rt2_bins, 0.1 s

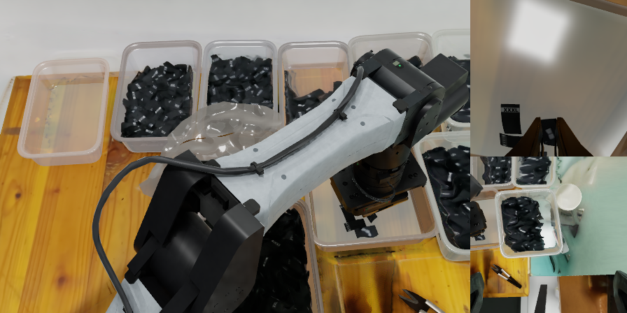R 276 -303 299, 46 3 -89, 3 -100 -1, 98. L 344 -102 17, 0 0 -100, 37 -93 0, 13. Camera -3 -1 703, 52 10 -85, 6 -100 -8

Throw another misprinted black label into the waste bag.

0 128 128 128 128 128 128 0 126 131 132 129 129 127 237
